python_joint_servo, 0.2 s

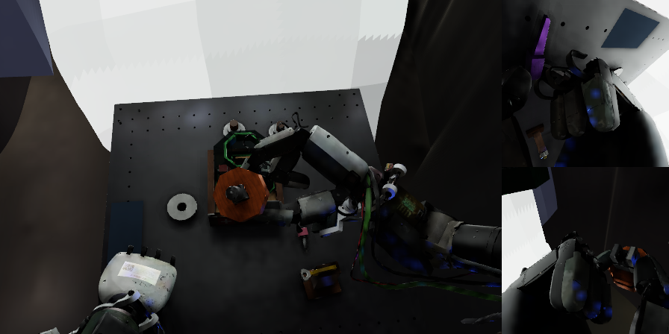R joints -39 -70 63 -2 62 2, 393 16 224, -38 80 46, -92 -27 -29, 24, tips 40 95 66, 43 44 72, 23 74 2, 36 73 -13, 47 71 -29. L joints 49 -48 30 -75 -45 125, 309 172 12, -15 -34 -93, 99 -6 -14, 10, tips 34 -88 74, 32 -50 76, 25 -73 17, 41 -70 5, 56 -67 -8. Camera 160 47 690, 50 -6 -86, -13 -99 0
right.servo_j([-0.684, -1.220, 1.105, -0.042, 1.081, 0.031])
right.gripper.move(0.024)
right.move_thumb(0.040, 0.095, 0.066)
right.move_index(0.043, 0.044, 0.072)
right.move_middle(0.023, 0.074, 0.002)
right.move_ring(0.036, 0.073, -0.013)
right.move_little(0.047, 0.071, -0.029)
left.servo_j([0.862, -0.829, 0.523, -1.305, -0.777, 2.179])
left.gripper.move(0.010)
left.move_thumb(0.034, -0.088, 0.074)
left.move_index(0.032, -0.050, 0.076)
left.move_middle(0.025, -0.073, 0.017)
left.move_ring(0.041, -0.070, 0.005)
left.move_little(0.056, -0.067, -0.008)

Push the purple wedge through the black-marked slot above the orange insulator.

right.servo_j([-0.720, -1.266, 1.179, 0.073, 1.161, 0.094])
right.gripper.move(0.000)
right.move_thumb(0.041, 0.095, 0.066)
left.servo_j([0.743, -0.754, 0.524, -1.389, -0.695, 2.235])
left.gripper.move(0.000)
left.move_thumb(0.034, -0.089, 0.074)
